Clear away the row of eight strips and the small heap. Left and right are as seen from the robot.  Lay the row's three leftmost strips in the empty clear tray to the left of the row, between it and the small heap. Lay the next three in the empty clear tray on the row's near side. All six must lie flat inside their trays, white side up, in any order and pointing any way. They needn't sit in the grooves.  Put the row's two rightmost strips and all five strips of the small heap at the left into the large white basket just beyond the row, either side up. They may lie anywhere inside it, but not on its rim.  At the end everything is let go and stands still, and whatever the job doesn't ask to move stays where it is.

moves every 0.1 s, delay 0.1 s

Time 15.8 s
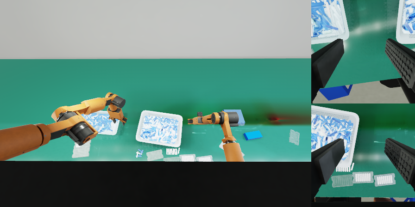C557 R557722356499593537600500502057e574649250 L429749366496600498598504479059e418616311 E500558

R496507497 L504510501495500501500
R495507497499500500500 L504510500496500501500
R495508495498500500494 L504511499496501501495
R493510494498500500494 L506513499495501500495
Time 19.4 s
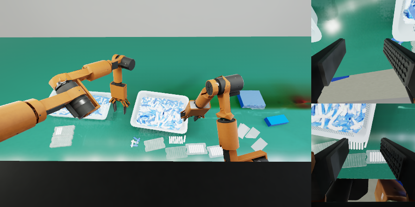C558 R545675338500599516600500504046e573641272 L448700362490594467596500472054e433589324 E500558

R494510493497500500500e504497497
R493509494497499500500
R494509494
R494510494498500500500e503497495
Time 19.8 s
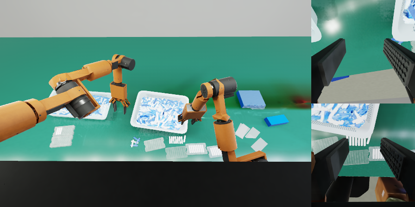C558 R542679335500599512600500504046e573641271 L448700362490594467596500472054e433589324 E500558

R495511494e505497496
R495511495498500500500
R495512495
R495511495e503497495
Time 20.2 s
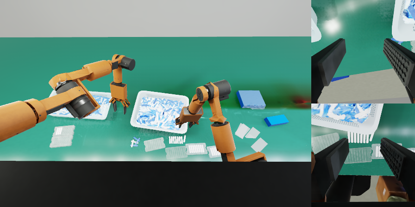C558 R540684333500600509600500504046e574642269 L448700362490594467596500472054e433589324 E500558

R495511495498500500500e505497496
R496511495e502496497
R496511496
R496512496498500500500e503496496
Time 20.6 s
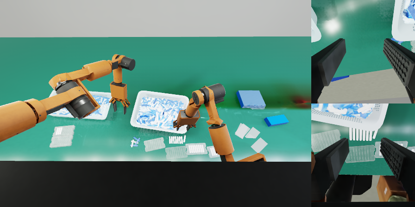C558 R537689331499600507600500504046e574643268 L448700362490594467596500472054e434589324 E500558

R496512496e503496498
R497512496
R497513496499500499500
R497512496498500499500e503496498
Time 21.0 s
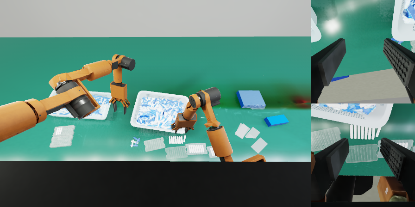C558 R536695329500600505600500504046e575643266 L448700362490594467596500472054e434589324 E500558

R497510497e504496499
R497506498
R498506498499500500500
R498507498e503496499
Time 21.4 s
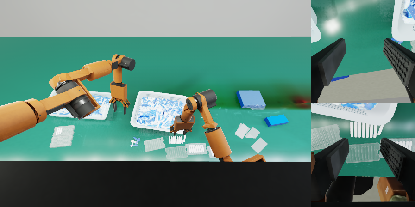C558 R535698328500600504600500504046e575644266 L448700362490594467596500472054e434589324 E500558

R498507498e504496499
R499507498499500500500
R498506498
R498505498
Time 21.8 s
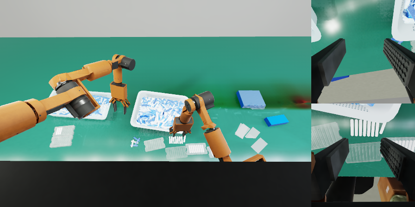C558 R534702327500600502600500504046e576644266 L448700362490594467596500472054e434589324 E500558

R499504498e504495500
R499504499e505495501
R499504499499500500500e502495500
R499504499e501495500
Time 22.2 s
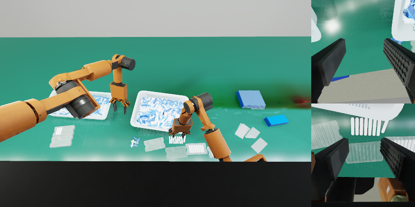C558 R533704326500600502600500504046e577644265 L448700362490594467596500472054e434589324 E500558

R499504499
R499503499
R499503498e502495500
R499504498e503495501
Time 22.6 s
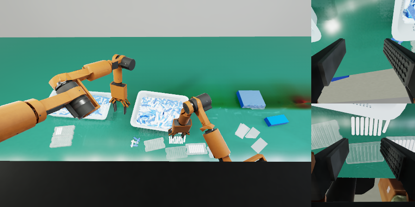C558 R533705326500600502600500504046e577644266 L448700362490594467596500472054e434589324 E500558

R499504499499500500500e502494501
R499503499e500494501
R499503499
R499503499e501495500
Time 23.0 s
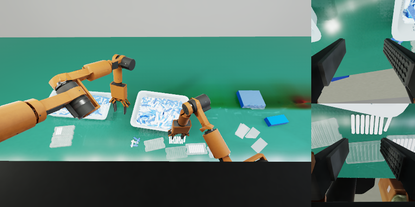C558 R532707325500600501600500504046e578644266 L448700362490594467596500472054e434589324 E500558

Re501494501
Re500494500
Re500494500
Re500494500
L501500500e499501500
L502502500e497505499
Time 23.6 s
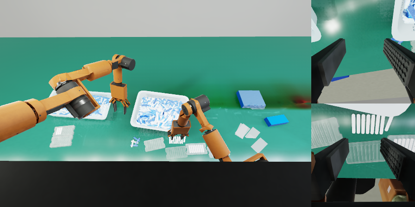C558 R532708325500600501600500504046e578644266 L448700362490594467596500472054e433590323 E500558

L503505498500501500500e495510497
L504507497501503500500e491516495
L505511495501503500500e489521492
L506511492501503500500e488524490
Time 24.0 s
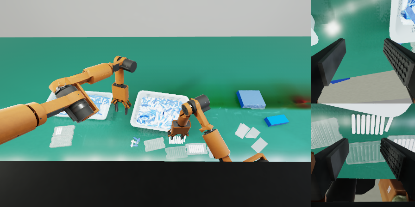C558 R532708325500600501600500504046e578644266 L450702362490594469595500470054e431594322 E500558

L506512492503503500500e486527487
L505513489503503500500e485529484
R500498500 L506511487503504499500e484530483
L506510484504503499500e481534481
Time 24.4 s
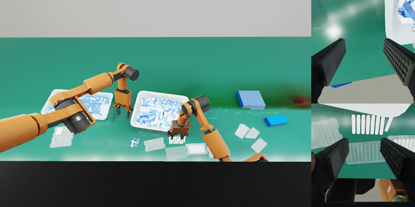C558 R532708325500600501600500504046e578644266 L453708358489596473594501465054e425606316 E500558

L504508482504502499500e480534478
L504506480504502499500e481532476
L504503478505501499500e481532474
L502501476506501499500e479531471
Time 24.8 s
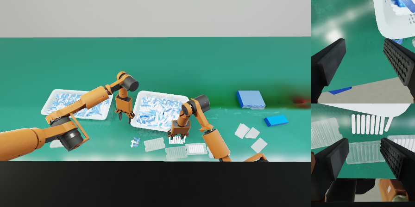C558 R532708325500600501600500504046e578644266 L455710350490598482593502462054e416622305 E500558

L500498475506500498500e479529470
L499496474505499498500e480527470
L498494474505498498500e482524470
L497491474505498497500e482522470
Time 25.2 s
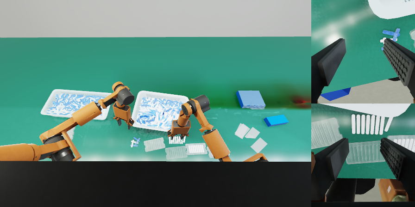C558 R532708325500600501600500504046e578644266 L455709341493599489593503464054e409632294 E500558

L496490474505498497500e483519471
L496489476505497497500e484516473
L495490478504497497500e487513476
L495491481503498497500e489511480
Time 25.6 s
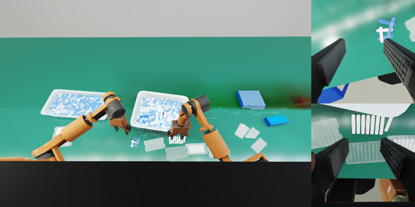C558 R532708325500600501600500504046e578644266 L454704330498600498595501468054e402639281 E500558

L496492484502498498500e492508485
L497493489e495505490
L498496493501499499500e497503495
L500498497e498502498
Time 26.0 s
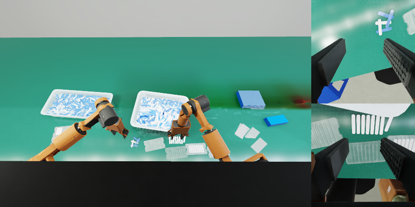C558 R532708325500600501600500504046e578644266 L452701326500600500596500471054e399642276 E500558

hold
hold
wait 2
R500505501
R500511502
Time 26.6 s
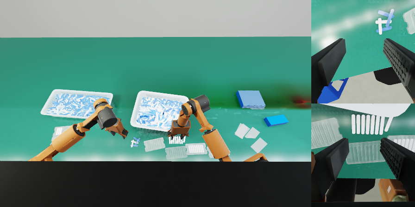C558 R532709325500600501600500504046e578644266 L452701325500600500596500471054e399642275 E500558

R500513501
R500513501499501500500
R501510501
R500510501500500500495
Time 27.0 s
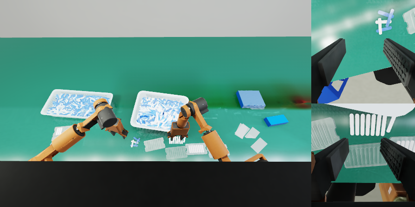C558 R532714325500600500600500503046e578644265 L452701325500600500596500471054e399642275 E500558

R500512502500500500495
R501512502
R500512501
R500511501
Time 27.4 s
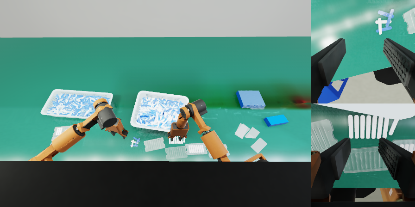C558 R532720327500600500600500503041e578645265 L452701325500600500596500471054e399642275 E500558

R500510501500501500500
R500508501
R500507500e505500503
R501507501e505500503
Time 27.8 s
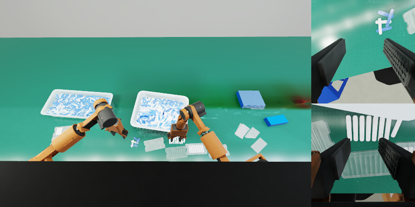C558 R532724327500600500600500502041e578645265 L452701325500600500596500471054e399642275 E500558

R501506502
R500505500
R500505500
R500505501
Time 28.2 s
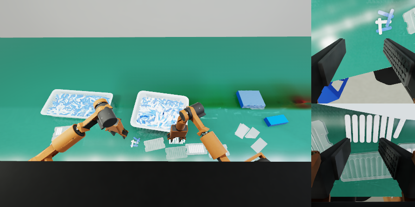C558 R532726327500600500600500502041e579645266 L452701325500600500596500471054e399642275 E500558

R500504501
R501504500
R500504500500501500500
R500504501
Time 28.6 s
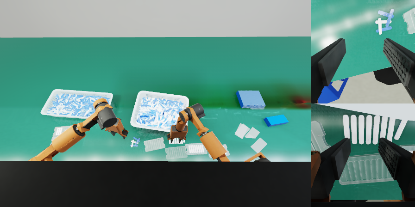C558 R533729327500600500600500501041e579645266 L452701325500600500596500471054e399642275 E500558

R500504501
R500504500
R500504501
R500504501
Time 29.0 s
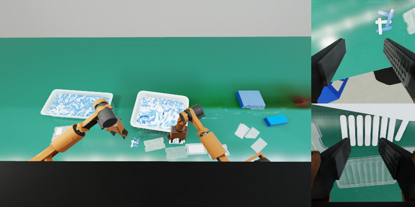C558 R533731327500600500600500501041e579645266 L452701325500600500596500471054e399642275 E500558

R500503500
R500503500
Re504499504
Re504499504
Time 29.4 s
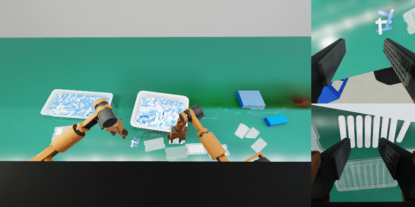C558 R533732327500600500600500501041e579644266 L452701325500600500596500471054e399642275 E500558

hold
hold
hold
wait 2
R500499502500501500481
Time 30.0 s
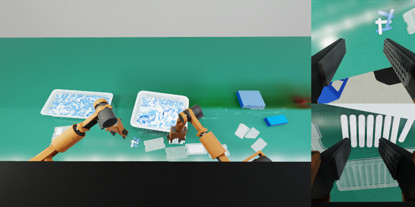C558 R532732327500600500600500501041e580644267 L452701325500600500596500471054e399642275 E500558

R501499504500501500481
R501500505500500500488
R500500504
R500501503500500500487
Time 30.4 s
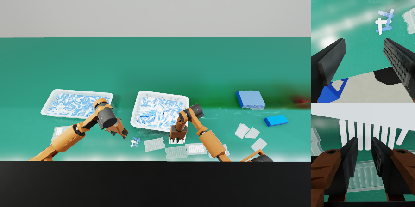C558 R533732329501600500600499500020e580644268 L452701325500600500596500471054e399642275 E500558

R500502503500500500486
R500502502500500500492
R500502500500500500506
R500503500500500500506
